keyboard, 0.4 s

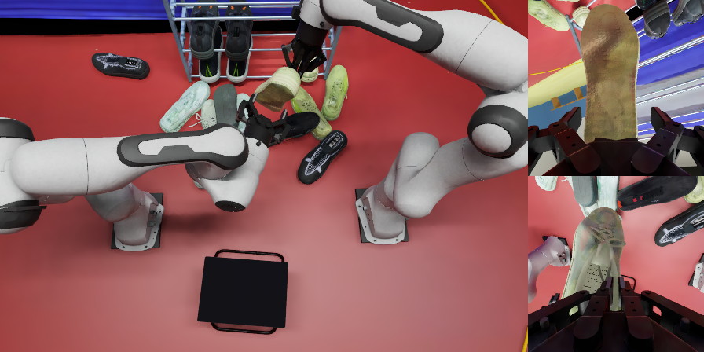R 92 839 580, -27 86 -43, 96 29 -2, 7. L 21 855 500, 29 21 94, -87 -36 35, 85. Camera 1293, 1 95 32, 100 -1 0

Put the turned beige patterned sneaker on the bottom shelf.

R> d33 f53 w23 i9 q3 l7 x7 L> a10 r10 s35
